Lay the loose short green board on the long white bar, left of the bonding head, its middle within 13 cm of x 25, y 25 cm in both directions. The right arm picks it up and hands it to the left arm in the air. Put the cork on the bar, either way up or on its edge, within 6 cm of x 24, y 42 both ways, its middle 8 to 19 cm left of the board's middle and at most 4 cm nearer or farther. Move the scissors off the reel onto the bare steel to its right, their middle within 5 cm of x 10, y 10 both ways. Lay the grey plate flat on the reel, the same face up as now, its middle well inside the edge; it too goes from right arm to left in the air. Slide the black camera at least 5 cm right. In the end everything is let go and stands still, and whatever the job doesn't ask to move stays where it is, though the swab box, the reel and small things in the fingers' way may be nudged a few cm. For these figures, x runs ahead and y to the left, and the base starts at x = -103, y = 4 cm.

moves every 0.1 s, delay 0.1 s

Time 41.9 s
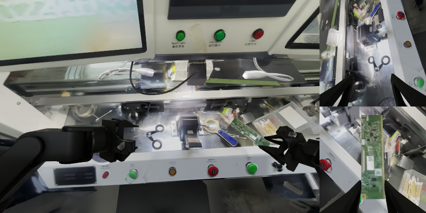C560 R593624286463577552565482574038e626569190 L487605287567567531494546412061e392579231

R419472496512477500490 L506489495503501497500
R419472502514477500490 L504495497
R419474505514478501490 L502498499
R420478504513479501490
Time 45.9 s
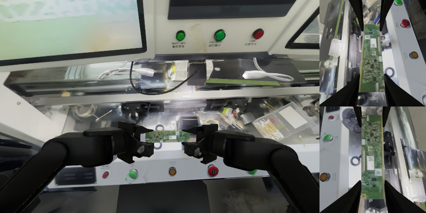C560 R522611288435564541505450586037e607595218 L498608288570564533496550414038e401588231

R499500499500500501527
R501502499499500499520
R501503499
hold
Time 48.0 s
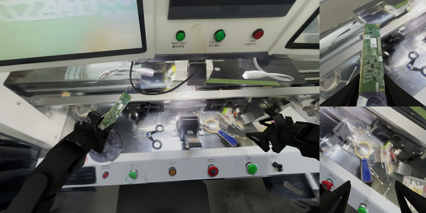C560 R591621300472581552582492557072e624577200 L457616305527553581588520458038e413590197

R562530534489520500500 L476519547496473489490
R549533531491516500500 L478519546497476491490
R541536528492514500500 L482519539497480492490
R525540522494510500500 L487526525496486494490
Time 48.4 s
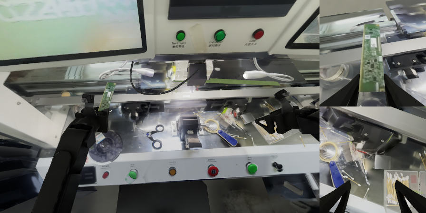C560 R611631314482586548593498537072e624580213 L448622322505554584599505491038e428601206

R513543518495506500500 L491530518497491496490
R500538510496503501500 L494530506497495498490
R500530505497502500500 L496526500498498499490
R502517501 L497514498
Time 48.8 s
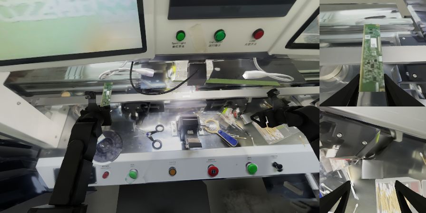C560 R615643322486587547595499531072e622583223 L446631328498556583600500502038e435604212

R502510499 L498508498
R502505498 L498504498499499500523
R502505498 L498503499499499500523
R502505499 L499503499499499500517
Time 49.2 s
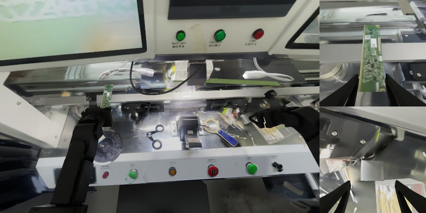C560 R615645322486588546595500530072e621584224 L445633328498557582600501502050e435604212

R502504499 L499503499
R501502500 L499503499
R500501500 L499502499
hold
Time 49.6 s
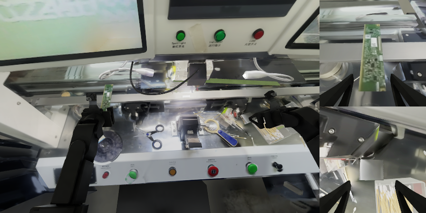C560 R615646322486588545596500530072e621584224 L445634328498557582600501502059e435605212

L500488498
L500475496
L500466497
L500468498503501500500
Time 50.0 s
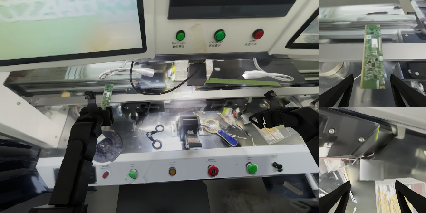C560 R615646322486588545596500530072e621584224 L445630328497559581600500503059e435605212

L499483497
L498492497
L499499497
L499499497
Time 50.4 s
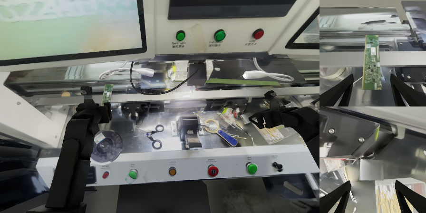C560 R615646322486588545596500530072e621584224 L446624328498557582600500503059e435605212

L499500497
L498499497
L499500497
L498500498
hold
L498500499
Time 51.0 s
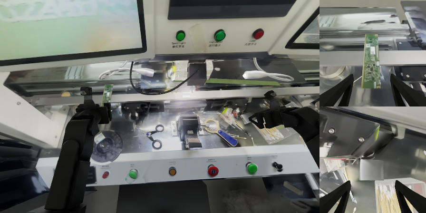C560 R615646322486588545596500530072e621584224 L446623327498557582600500502059e435604211

hold
hold
hold
hold
L489501506496499500538
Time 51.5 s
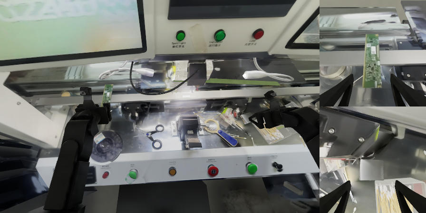C560 R615646322486588545596500530072e621584224 L446623327498557582600500502059e434604212

L479501512492498500538
L460497527487497501524
L449496537482497501505
L441498540480496502500
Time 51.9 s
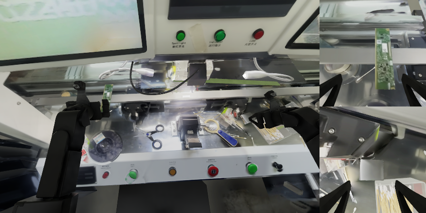C560 R615646322486588545596500530072e621584224 L436625330497571570600499504097e429603220

L442502538479495501500
L449510533477495500500
L453513531477495500500
L458516528477496500500
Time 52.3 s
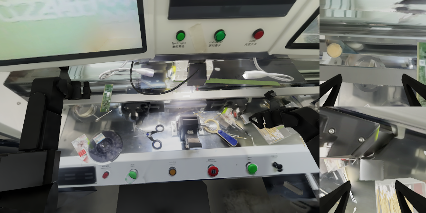C560 R615646322486588545596500530072e621584224 L415625343493589545599503510097e417596244

L464519524477497500500
L470520518479496499500
L473521513481496499500e489469544
L481521506484496499500e491474535
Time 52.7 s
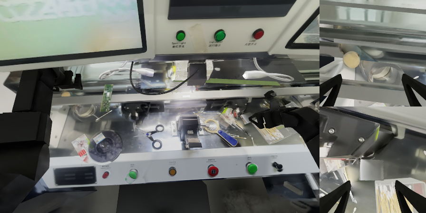C560 R615646322486588545596500530072e621584224 L402630352492598518599506513097e411586263

L484520501486496499500
L489517500490497498500
L492514501492498498500
L496507502495499500500
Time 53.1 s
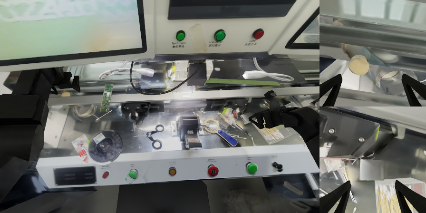C560 R615646322486588545596500530072e621584224 L396637352493600502598506516097e409579273

L499502502
L502500503
L502499504
L502499504
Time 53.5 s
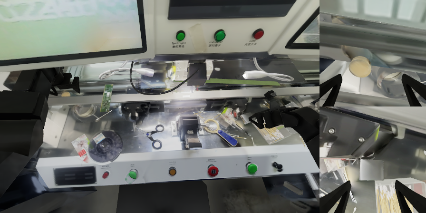C560 R615646322486588545596500530072e621584224 L396639352494600499598506517097e410577275

L502499504
L503499504
L503500502
hold
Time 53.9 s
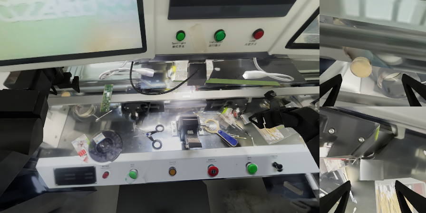C560 R615646322486588545596500530072e621584224 L395638352493600499598507517097e410576276

hold
L500507502
L500514503501500500500
L502516501
L505517498500500499500
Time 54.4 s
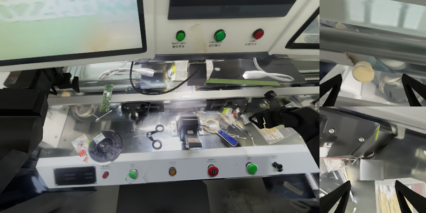C560 R615646322486588545596500530072e621584224 L394640353492600500598508518097e410575277

L508511500
L508506500
L507504500
L506504500
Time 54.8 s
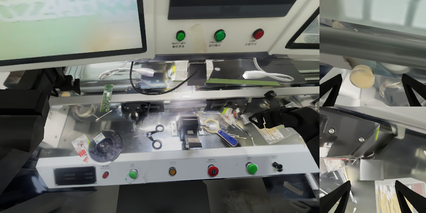C560 R615646322486588545596500530072e621584224 L394643353492600501598507518097e410575277

L506504500
L505503500
L503502500
L501502499
hold
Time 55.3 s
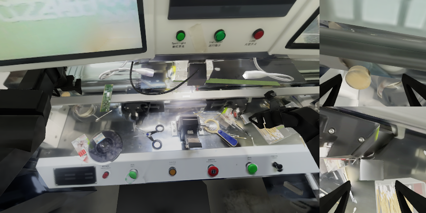C560 R615646322486588545596500530072e621584224 L395644353493600501598507517097e411576277

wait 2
L500500500500500500460
L500500500500500500460
L500500500500500500460
L500500500500500500467
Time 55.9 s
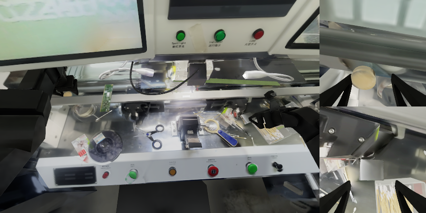C560 R615646322486588545596500530072e621584224 L395644353493600501598507517054e411576277

L500500500500500500483
L500500500500500500491
L500500500500500500491
L500501500500500500491
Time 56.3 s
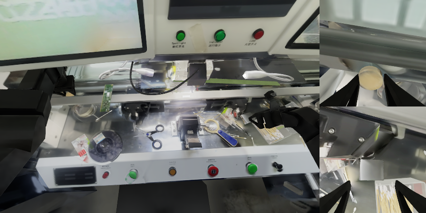C560 R615646322486588545596500530072e621584224 L395644353493600501598507517038e411576277

L501490500503501500490
L501480500507501501490
L506470501514503502490
L510465500517505502490
L509464499517506502490
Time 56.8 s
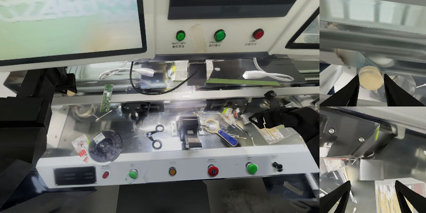C560 R615646322486588545596500530072e621584224 L400638353493599510599505514038e410581270

L506465499515504502490
L507474492510503501490
L510484484506503501490e489504475
L515492474503502501490e489505471
